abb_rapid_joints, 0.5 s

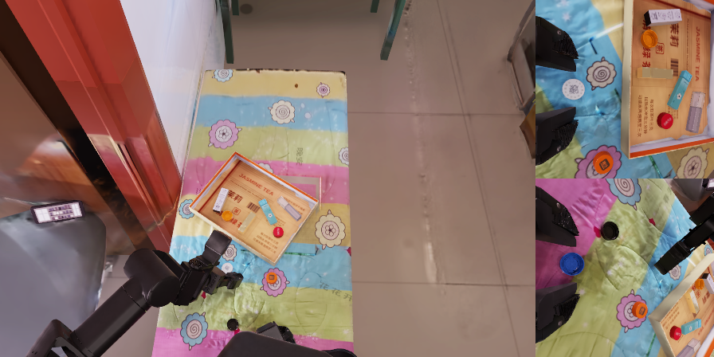R joints -6 -32 62 -125 -55 43 -55, 261 36 17, 56 32 -76, 50 -87 0, 51. L joints -23 43 -39 -110 66 62 25, 434 148 18, 43 -25 -87, -50 -87 0, 50. Camera 42 7 1267, 48 3 -88, 6 -100 0
T_ROB_R: MoveAbsJ [-6.5,-31.5,61.8,-125.4,-54.9,42.5,-55.4], vmax, fine, tool0;
T_ROB_R: g_MoveTo 50.6;
T_ROB_L: MoveAbsJ [-23.3,42.8,-38.6,-109.5,66.2,62.3,25.0], vmax, fine, tool0;
T_ROB_L: g_MoveTo 49.7;

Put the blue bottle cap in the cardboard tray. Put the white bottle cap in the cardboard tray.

T_ROB_R: MoveAbsJ [-9.6,-31.8,60.4,-125.8,-57.9,45.7,-53.4], vmax, fine, tool0;
T_ROB_R: g_MoveTo 0.0;
T_ROB_L: MoveAbsJ [-24.3,42.5,-36.9,-110.4,69.2,64.6,27.3], vmax, fine, tool0;
T_ROB_L: g_MoveTo 0.0;
